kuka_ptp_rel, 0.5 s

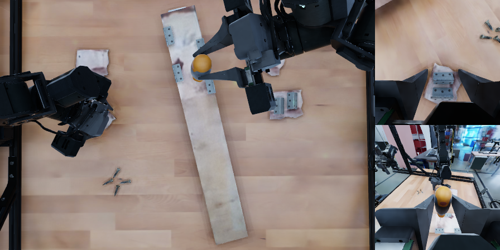R joints -23 89 73 -15 -34 -19, 104 -10 275, -21 88 -43, 97 23 0, 31. L joints 19 75 26 -21 18 42, 28 220 20, -19 -39 -90, -90 44 0, 62. Camera 2 14 750, 2 0 -100, -1 -100 0

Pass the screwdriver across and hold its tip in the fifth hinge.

R: GRIP(18.0)
L: PTP_REL {A1 0.54, A2 -5.20, A3 4.24, A4 -7.43, A5 0.48, A6 -1.36}
L: GRIP(64.5)
